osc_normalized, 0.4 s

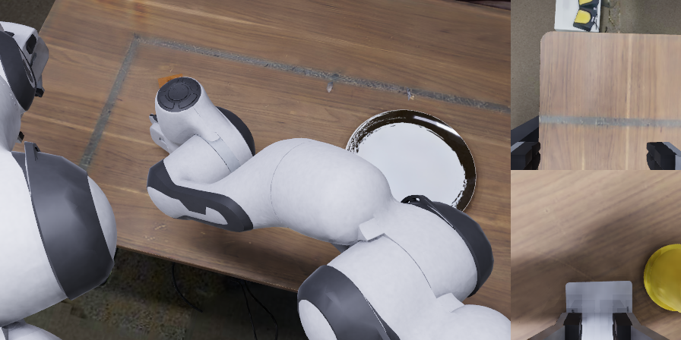R 476 276 21, -2 -3 -100, -41 -91 3, 22. L 438 552 204, 0 0 -100, 100 0 0, 77. Camera 76 66 1042, 38 9 -92, 24 -97 0

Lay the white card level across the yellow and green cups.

[0.000, 0.003, -0.036, 0.004, -0.005, -0.001, 0.40, 0.000, 0.000, 0.000, 0.000, 0.000, 0.000, -1.00]
